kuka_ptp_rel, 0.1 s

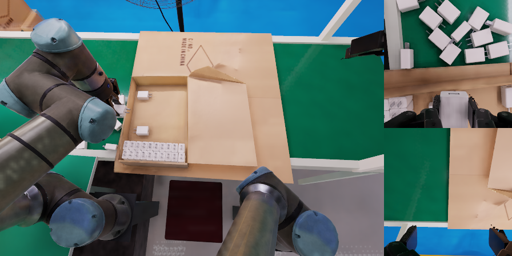R joints 45 -128 110 -96 -70 -40, 378 -362 427, 51 -1 -86, 0 100 -1, 87. L joints 64 -109 128 -108 -90 69, 353 282 172, 0 0 -100, 100 -7 0, 34. Camera 70 -8 750, 36 4 -93, 5 -100 -2

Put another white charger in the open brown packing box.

R: GRIP(87.6)
L: PTP_REL {A1 0.28, A2 -0.15, A3 0.45, A4 -0.25, A5 0.02, A6 0.98}
L: GRIP(0.0)
